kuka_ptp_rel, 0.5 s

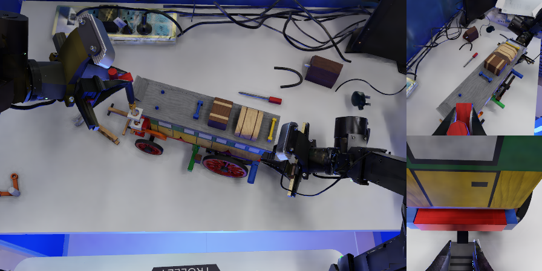R joints -6 94 33 -5 -59 -66, 279 -187 42, 27 83 -49, 95 -31 0, 22. L joints -16 78 78 -42 43 34, 322 96 300, 32 -80 -50, -93 -37 0, 15. Camera -4 10 856, 38 -7 -92, -4 -100 6

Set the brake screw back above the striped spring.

R: GRIP(0.0)
L: PTP_REL {A1 -0.23, A2 -1.41, A3 -5.13, A4 5.08, A5 -0.57, A6 -0.74}
L: GRIP(0.0)
